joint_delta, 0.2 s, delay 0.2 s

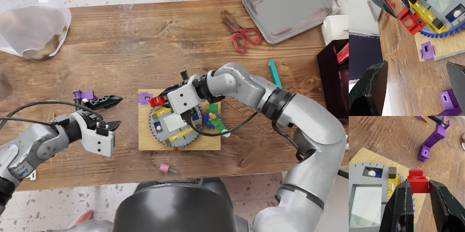R joints -78 -50 76 8 36 -11 43, 291 25 166, -2 80 -60, 84 33 42, 19. L joints -25 105 -35 -20 -14 -28 -16, 261 133 188, 46 -70 -56, -62 20 -76, 63. Camera 106 9 737, 24 -1 -97, -5 -100 0

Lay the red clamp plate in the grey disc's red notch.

R498498496501499502500481 L445452535527665431484501
